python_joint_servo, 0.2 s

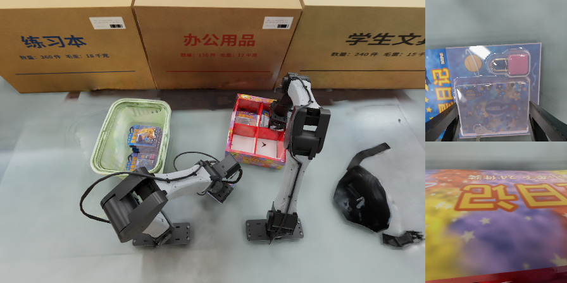R joints -12 132 111 -72 -11 93, 431 -254 54, -1 19 -98, -97 25 6, 69. L joints -54 84 39 -33 -3 -11, 158 -3 22, 16 -13 -98, -67 -74 -1, 69. Camera -108 34 867, 49 -3 -87, -4 -100 1
right.servo_j([-0.201, 2.297, 1.934, -1.260, -0.189, 1.621])
right.gripper.move(0.069)
left.servo_j([-0.944, 1.467, 0.682, -0.585, -0.050, -0.199])
left.gripper.move(0.069)

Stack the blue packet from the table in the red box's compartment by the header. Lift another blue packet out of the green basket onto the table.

right.servo_j([-0.202, 2.301, 1.940, -1.269, -0.194, 1.620])
right.gripper.move(0.082)
left.gripper.move(0.082)
